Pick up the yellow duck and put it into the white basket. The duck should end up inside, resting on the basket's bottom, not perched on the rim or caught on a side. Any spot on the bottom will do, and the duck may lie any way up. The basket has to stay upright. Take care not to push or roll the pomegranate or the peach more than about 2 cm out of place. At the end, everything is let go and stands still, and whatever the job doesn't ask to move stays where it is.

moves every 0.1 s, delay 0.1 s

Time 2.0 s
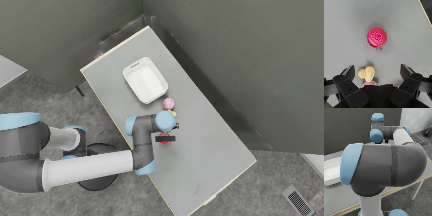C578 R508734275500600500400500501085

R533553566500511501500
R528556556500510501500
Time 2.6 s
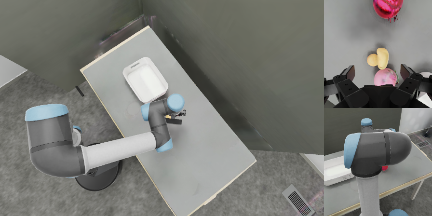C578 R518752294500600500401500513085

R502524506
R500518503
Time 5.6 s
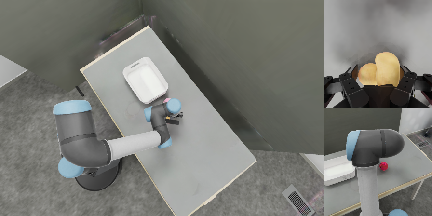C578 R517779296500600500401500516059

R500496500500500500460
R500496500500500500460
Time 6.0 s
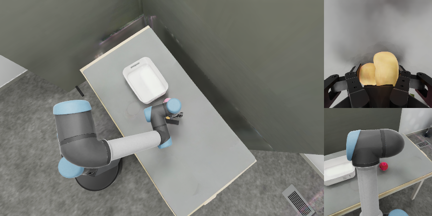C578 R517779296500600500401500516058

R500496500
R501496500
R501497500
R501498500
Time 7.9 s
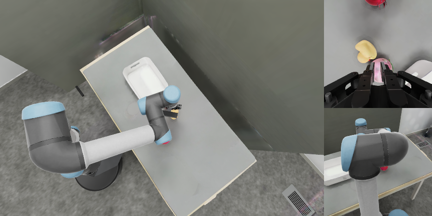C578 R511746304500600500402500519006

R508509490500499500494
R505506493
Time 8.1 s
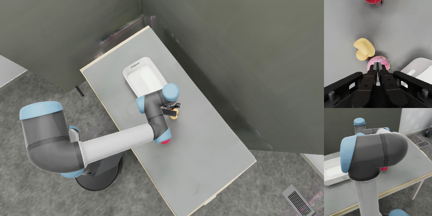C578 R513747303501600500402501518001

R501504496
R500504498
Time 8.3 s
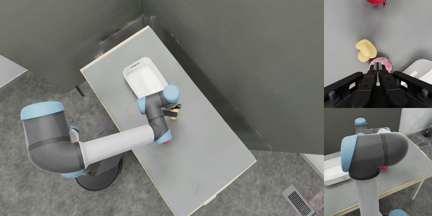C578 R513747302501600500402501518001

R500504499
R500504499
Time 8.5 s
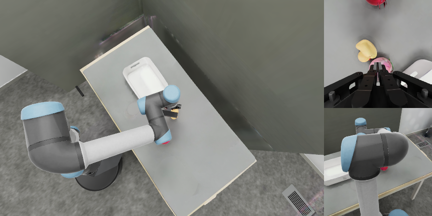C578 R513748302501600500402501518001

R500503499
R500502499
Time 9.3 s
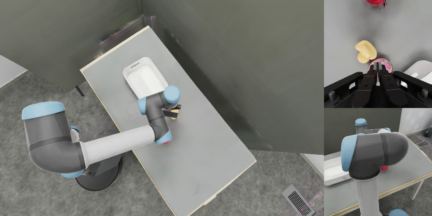C578 R513749302500600500402500518001

R513507498500485500540
R521513496500475500540
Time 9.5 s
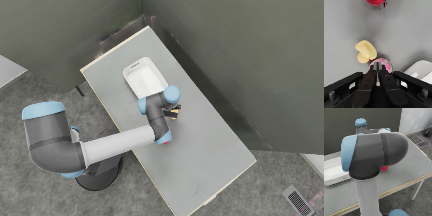C578 R513749301500600500401500515001

R527518495500468500540
R525521495500467500540
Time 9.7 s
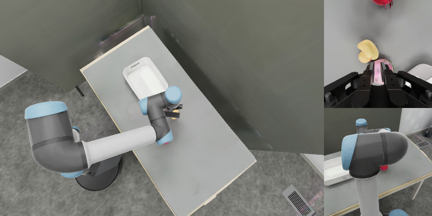C578 R516751301500600500400500504028

R522522496500469500540
R516519497500474500540
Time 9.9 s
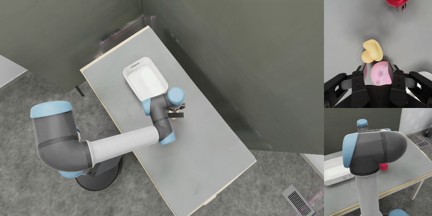C578 R518753301500600500400500494041

R511516498500479500540
R508512499500485500535
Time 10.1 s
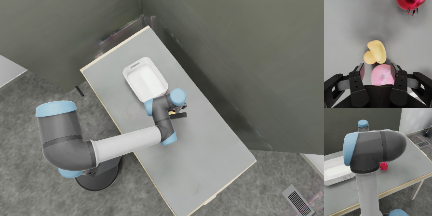C578 R520755300500600500402500482057

R505509499500489500521
R504506499500493500507
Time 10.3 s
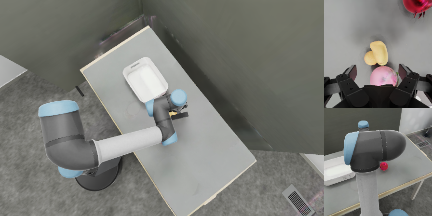C578 R521758300499600500404499474081

R503503499500496499500
R503501500
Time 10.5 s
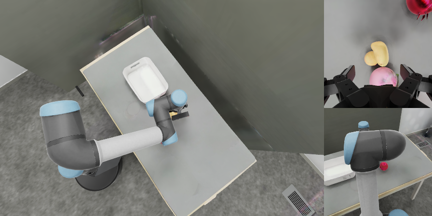C578 R521758300500600500404499471085

R502500500
hold
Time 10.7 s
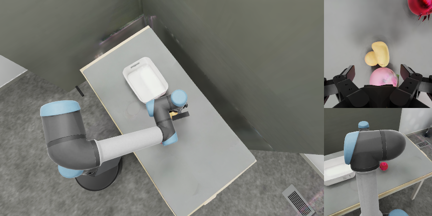C578 R521758300500600500404500471085

hold
hold
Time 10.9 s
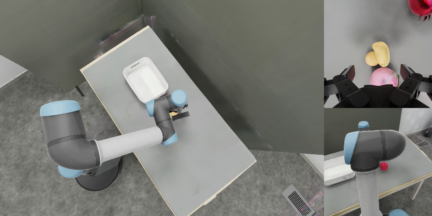C578 R522758300500600500404500470085

hold
R501511499
R501521499
R501535499
R501546499
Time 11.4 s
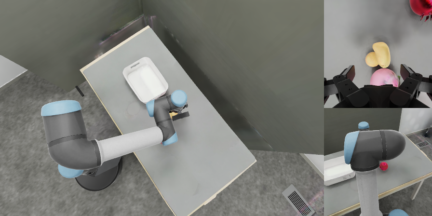C578 R522761300500600500405500470085

R501550499
R501551499
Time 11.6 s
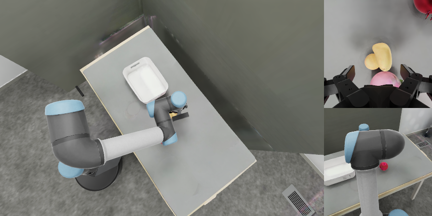C578 R522765300500600500405500470085

R500543499
R500536499
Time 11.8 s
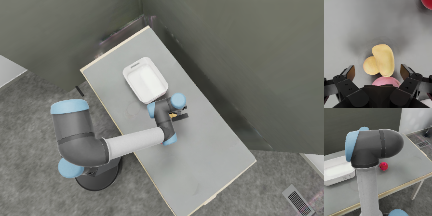C578 R522773300500600500405500470085

R500526499
R500519499
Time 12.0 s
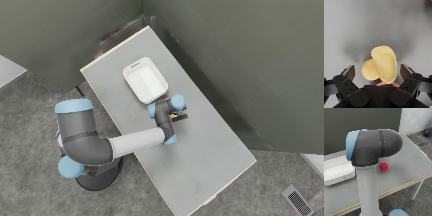C578 R522777300500600500405500470085

R500511499501500501460
R500506500501500501460
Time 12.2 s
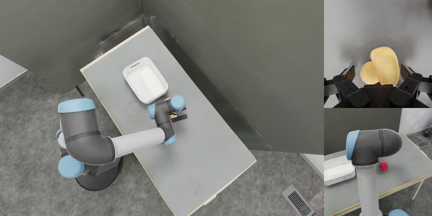C578 R522779300500600500405500470085

R500501500501500501460
R500498500
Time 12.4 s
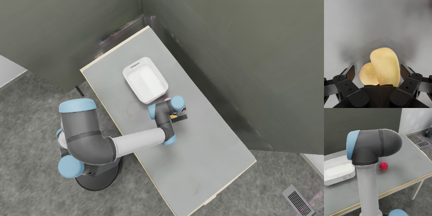C578 R522780300500600500405500470078

R500496500500500500460
R500496500500500500460
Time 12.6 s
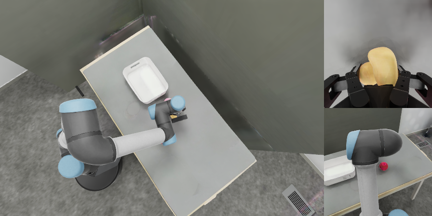C578 R522780300500600500405500470057

R500495500500500500460
R500495500500500500460
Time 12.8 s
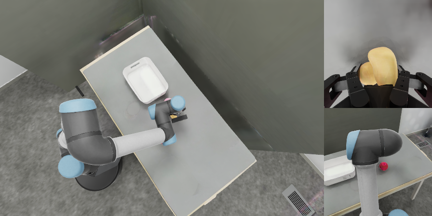C578 R522779300500600500405500470056

R500495500500500500460
R500496500
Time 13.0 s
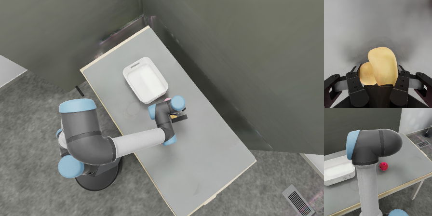C578 R522779300500600500405500470056

R500496500
R501496500
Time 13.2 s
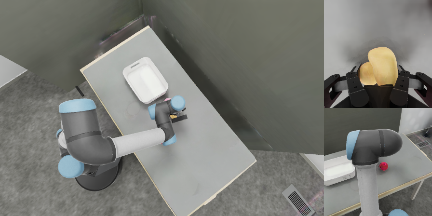C578 R522779300500600500405500470056

R501497500
R501498500
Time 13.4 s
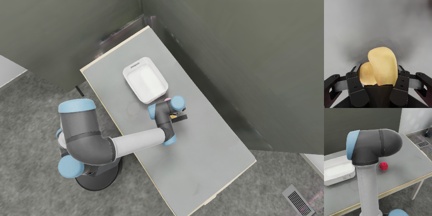C578 R522779300500600500405500470056

hold
hold
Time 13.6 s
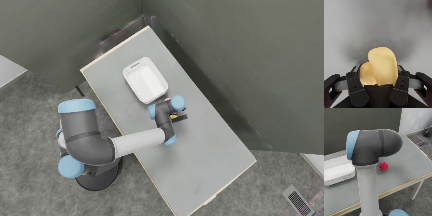C578 R522778300500600500405500470056

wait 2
R500490500
R500480500
R500460500500502500490
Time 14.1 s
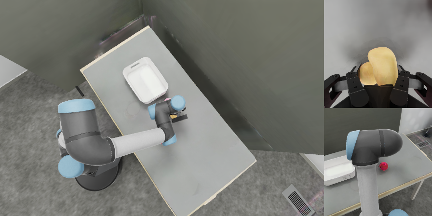C578 R522778299500600500405500470056

R500442500
R496426505500507500490
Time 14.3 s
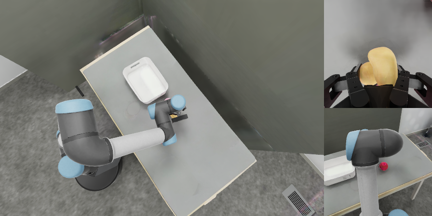C578 R522774300500600500405500470056

R492416509500511500490
R480417522500515500490
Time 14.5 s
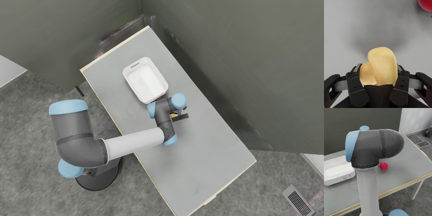C578 R522766300500600500404500472056

R468422533500517500490
R455440547500518500490
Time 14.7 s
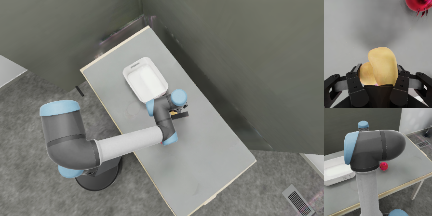C578 R520753303500600500402500480056

R446456558500519500490
R439473565500519500490
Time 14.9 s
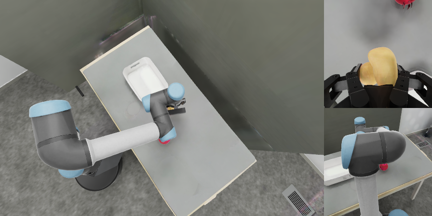C578 R514746308500600500401500487056

R435485570500519500490
R433492572500519500490
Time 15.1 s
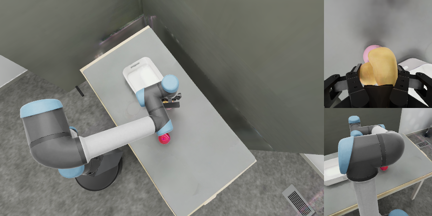C578 R507743316500600500400500495056

R432497573500519500490
R431501573500519501490
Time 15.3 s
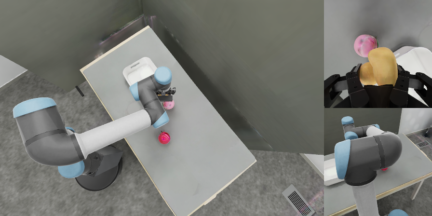C578 R501742323501600500400501501056

R431504572500518501490
R437510567500517501490
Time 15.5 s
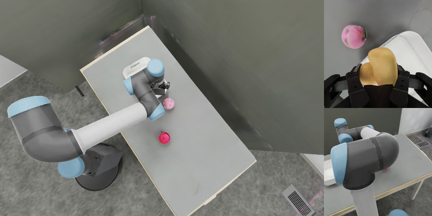C578 R494742332501600501400501509056

R442516561500516501490
R454523549499513501490
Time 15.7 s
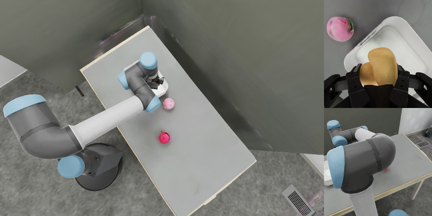C578 R484742342500600501402500518056

R464527538499511500490
R475527526499508500490
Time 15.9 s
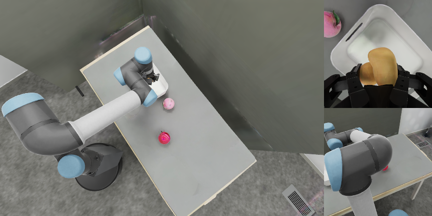C578 R480744346500600501403500522056

R484525517500506500490
R490522510500504500490
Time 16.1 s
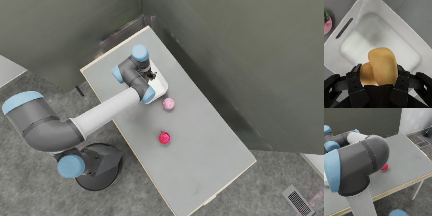C578 R476747351501600500404501527056

R494518505500503501490
R496514502
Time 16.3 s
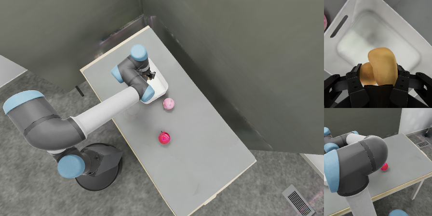C578 R476749351501600501404501528056

R496511501
R497508500
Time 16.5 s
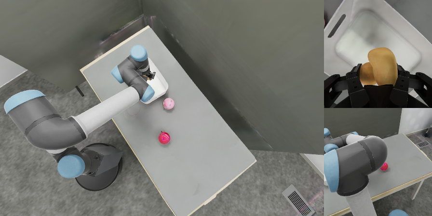C578 R475750352501600501404501529056

R497507500
R497506500
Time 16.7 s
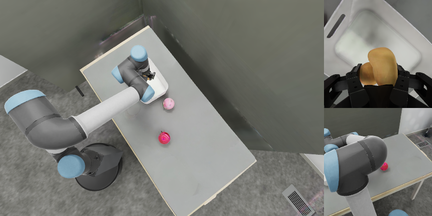C578 R475750352501600501404500529056

R497506500
R497505500
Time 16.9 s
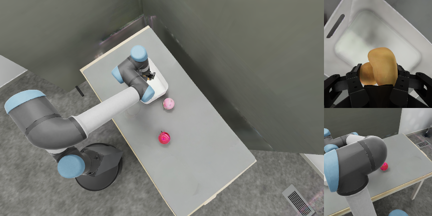C578 R475751352500600501404500529056

R498504500
R499502500
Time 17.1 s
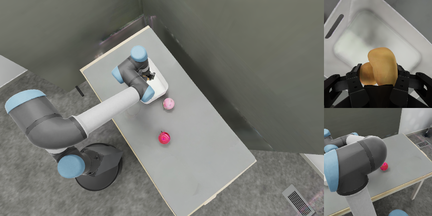C578 R475751352500600501404500529056

hold
hold
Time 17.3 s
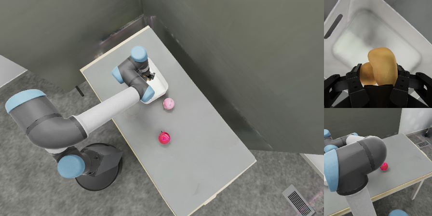C578 R475752352500600500404500529056

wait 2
R501509500
R501519500
R500536500
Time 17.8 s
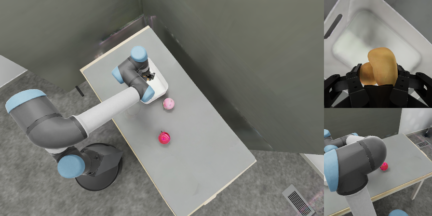C578 R475753352500600500404500529056

R500551500
R500557500
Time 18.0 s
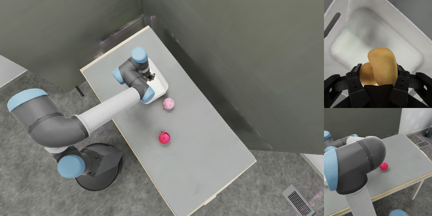C578 R475757352500600500404500529056

R500559500
R500551500
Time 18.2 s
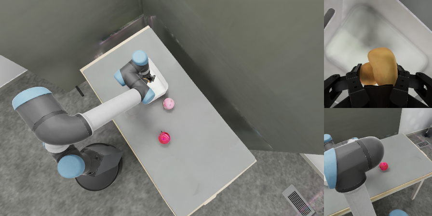C578 R475765352500600500404500529056

R500544500
R500533500
